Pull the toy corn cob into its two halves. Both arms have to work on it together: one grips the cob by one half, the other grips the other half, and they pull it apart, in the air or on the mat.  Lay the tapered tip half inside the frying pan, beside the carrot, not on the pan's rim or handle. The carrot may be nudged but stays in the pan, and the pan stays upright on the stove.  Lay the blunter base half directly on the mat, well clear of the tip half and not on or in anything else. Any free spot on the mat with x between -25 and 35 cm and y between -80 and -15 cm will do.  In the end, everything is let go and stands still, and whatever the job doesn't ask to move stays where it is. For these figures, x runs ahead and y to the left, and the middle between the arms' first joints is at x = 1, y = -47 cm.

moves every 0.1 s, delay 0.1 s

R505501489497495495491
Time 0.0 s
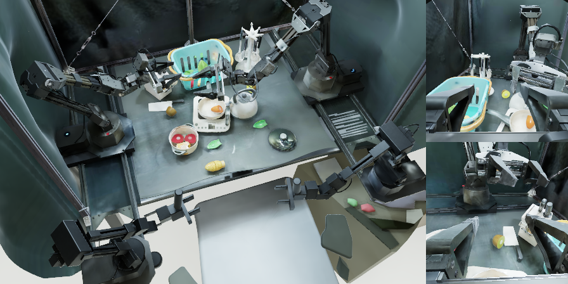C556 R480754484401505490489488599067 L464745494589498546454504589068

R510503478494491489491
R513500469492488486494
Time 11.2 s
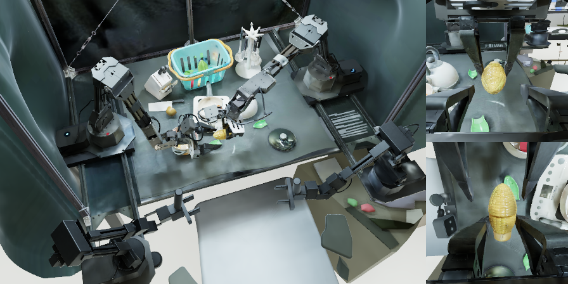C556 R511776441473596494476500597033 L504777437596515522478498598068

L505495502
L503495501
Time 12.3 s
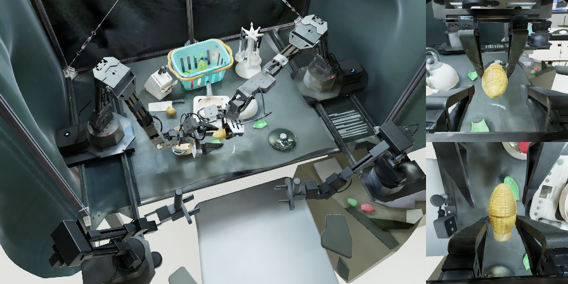C556 R511776441473596494476500597033 L505777438596515522478498598068

hold
hold
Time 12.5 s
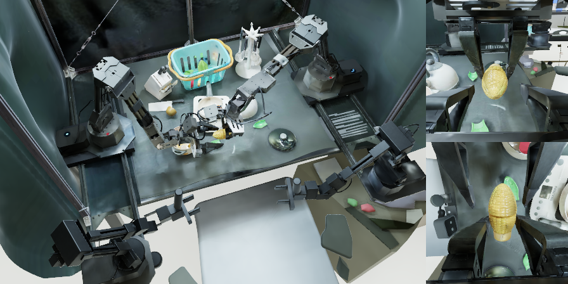C556 R511776441473596494476500597033 L505777438596515522478498598068

hold
hold
L501500503500500500460
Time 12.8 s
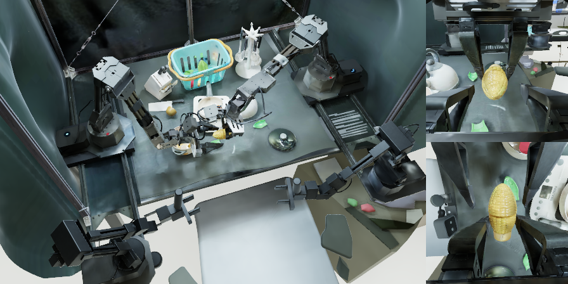C556 R511776441473596494476500597033 L505776438596514522478499598068

L501500506500500500460
L501500505500500500460
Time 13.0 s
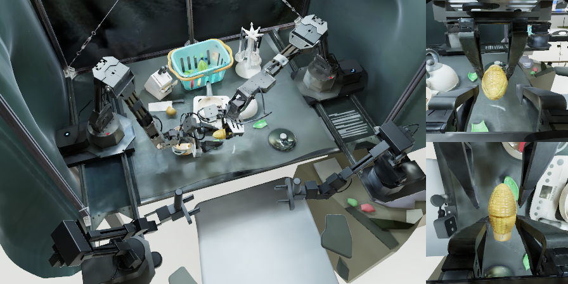C556 R511776441473596494476500597033 L505776438596514522478498598045

L500500502500500500465
L500500502500500500467
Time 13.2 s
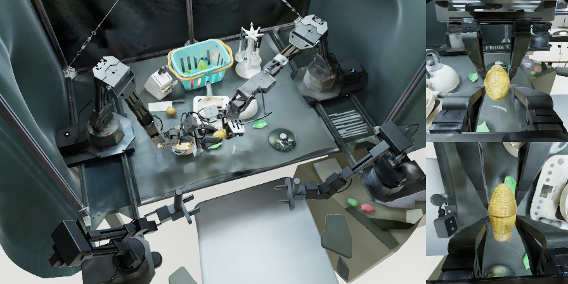C556 R511776441473596494476500597033 L506776438597514522478498598034

L500501502500500500467
R501500501 L496501501500500500467
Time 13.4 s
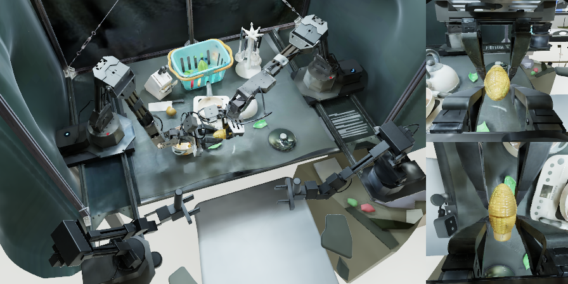C556 R511776441473596494476500597033 L506776438597514522478499598034

R503501502 L492500501
R505500502 L488500500
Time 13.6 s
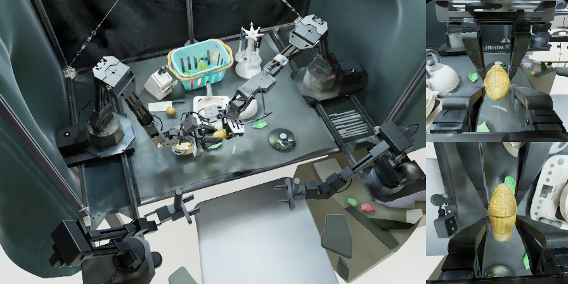C556 R511775441473596494476500597033 L505776439597514522478499598034

R509501502 L486500498
R511503501 L486501496
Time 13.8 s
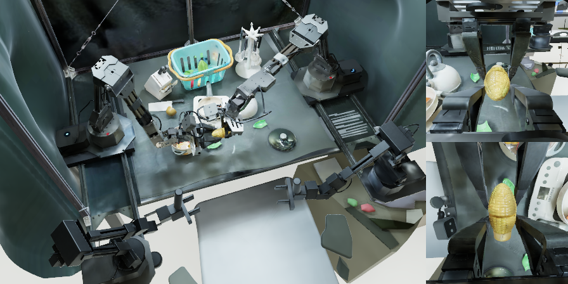C556 R510775442472596493477500597033 L504775439596513523477499597034

R514505499 L486503495
R513504498 L488502495
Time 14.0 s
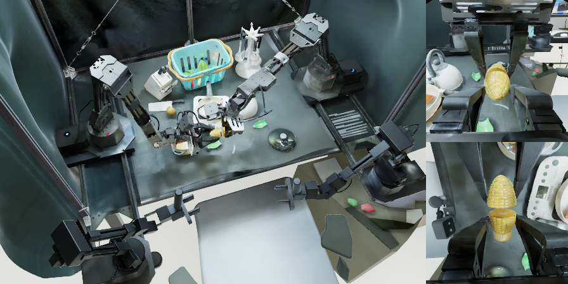C556 R510775443472596494477500597033 L502775439596513523477499597034

R513504498 L488502495
R513504499 L488502496
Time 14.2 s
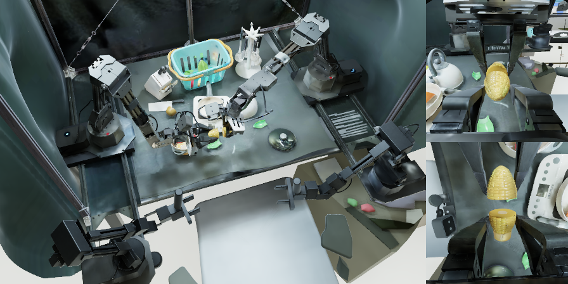C556 R511775443472596493477500597033 L501775439596513523477499597034

R511503498 L491502496
R509503498 L494503497
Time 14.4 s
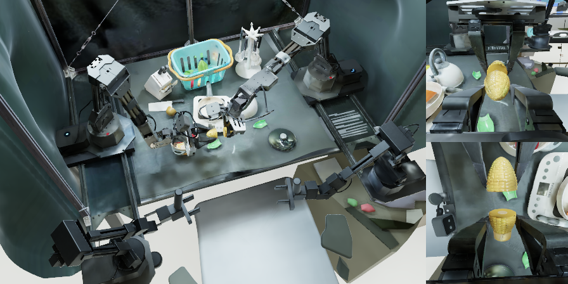C556 R512775443472596493477500597033 L499775439596513523477499597034

R508504498 L496503497
R508504498 L496504497
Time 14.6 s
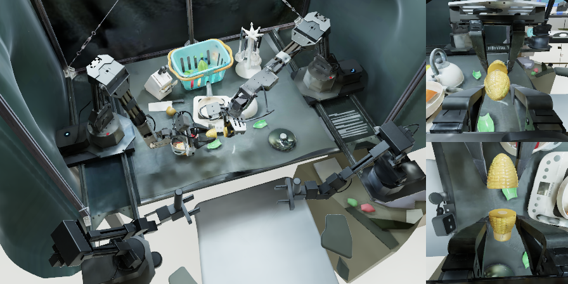C556 R512775443472596493477500597033 L499775439596513523477499597034

R508504499 L496504497
R507502498 L497503498
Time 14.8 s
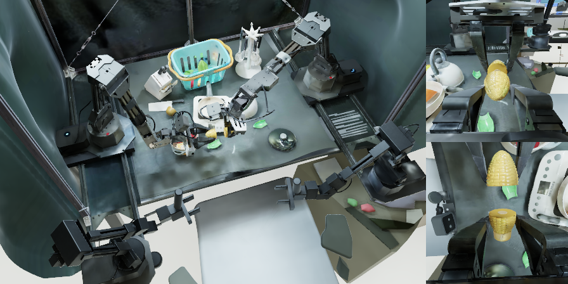C556 R513775443472596494477500597033 L498775438596513523477499597034

R504502499 L498502499
R502500499 L499502500
